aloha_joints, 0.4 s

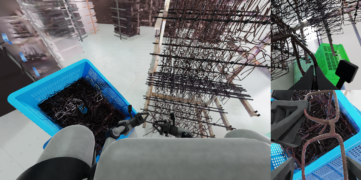R joints 43 39 3 -123 38 18 -50, 342 -78 631, 46 87 -16, 61 -45 -65, 60. L joints 38 15 -5 -122 50 44 -34, 390 -25 673, 53 -85 -3, -27 -20 94, 2. Torso joints 520. Base. Camera 66 60 1238, 70 0 -72, 0 -100 0
[0.661, 0.265, -0.083, -2.121, 0.879, 0.772, -0.593, 0.02, 0.745, 0.680, 0.057, -2.146, 0.665, 0.319, -0.877, 0.66, 0.520, 0.000, 0.000, 0.000]

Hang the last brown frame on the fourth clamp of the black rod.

[0.661, 0.265, -0.083, -2.121, 0.880, 0.772, -0.593, 0.00, 0.740, 0.681, 0.057, -2.144, 0.665, 0.311, -0.876, 0.51, 0.520, 0.000, 0.000, 0.000]
